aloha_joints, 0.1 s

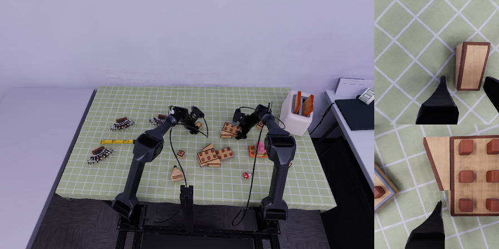R joints -2 126 -93 24 58 -84, 453 -235 23, 11 32 -94, 94 -33 0, 85. L joints -26 134 -110 -11 50 29, 470 30 17, 20 -26 -94, -77 -64 1, 54. Camera -195 18 1016, 57 4 -82, 3 -100 -2
[-0.454, 2.340, -1.919, -0.193, 0.879, 0.507, 0.55, -0.034, 2.192, -1.624, 0.426, 1.010, -1.471, 0.86]

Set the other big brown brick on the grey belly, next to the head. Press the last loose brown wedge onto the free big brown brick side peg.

[-0.463, 2.343, -1.919, -0.196, 0.860, 0.517, 0.54, -0.027, 2.190, -1.603, 0.444, 0.982, -1.478, 0.86]
